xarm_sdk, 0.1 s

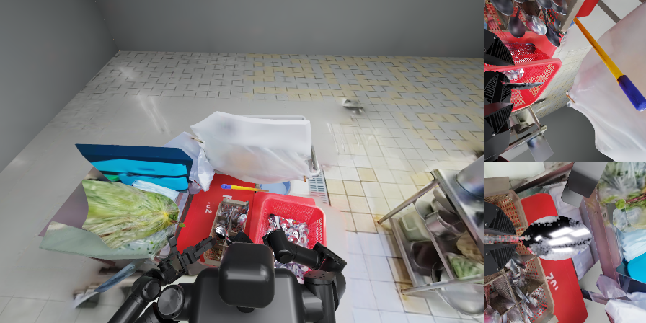R 273 89 294, 43 69 -58, 85 -53 0, 9. L 260 170 353, 63 -74 -24, -33 -54 78, 45. Camera -42 -4 1337, 63 3 -77, 1 -100 -2
right.set_servo_cartesian([273.0, 89.1, 294.3, 180.0, -54.8, 57.9])
right.set_gripper_position(85)
left.set_servo_cartesian([260.1, 169.9, 352.9, 107.0, -35.8, 30.5])
left.set_gripper_position(406)

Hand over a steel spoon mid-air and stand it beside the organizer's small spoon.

right.set_servo_cartesian([273.1, 91.2, 293.4, 180.1, -54.8, 58.0])
right.set_gripper_position(0)
left.set_servo_cartesian([260.3, 169.9, 352.8, 107.0, -35.8, 30.6])
left.set_gripper_position(400)
